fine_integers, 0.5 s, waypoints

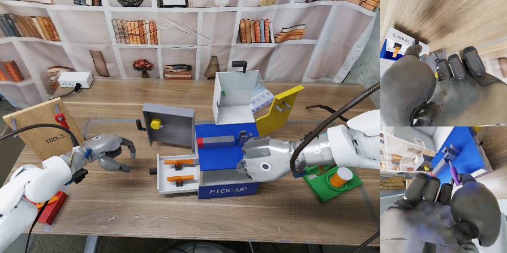R 433 -91 242, 70 7 -71, 10 -100 -1, 13, tips -50 -146 234, -49 -168 234, -21 -135 138, -1 -137 134, 13 -143 127. L 501 254 116, -2 -42 -91, 100 6 -4, 30, tips -64 145 218, -64 185 218, -33 154 123, -15 157 118, 1 164 112. Camera 107 65 789, 63 0 -78, 0 -100 0
43345,-9107,24182,-28586,-1347,-11857,1268,-5009,-14565,23434,-4901,-16761,23440,-2079,-13509,13809,-56,-13671,13355,1333,-14269,12715,50107,25437,11565,19276,20633,-4662,2982,-6441,14549,21789,-6367,18505,21783,-3275,15414,12347,-1460,15715,11759,98,16398,11248

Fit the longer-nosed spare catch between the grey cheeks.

43341,-9101,24173,-28593,-1350,-11842,0,-5020,-14550,23441,-4892,-16741,23431,-2077,-13506,13812,-56,-13672,13354,1333,-14270,12715,51415,19398,12205,18774,20524,-5840,3201,-6442,14552,21788,-6363,18496,21780,-3275,15414,12347,-1460,15715,11759,97,16398,11247
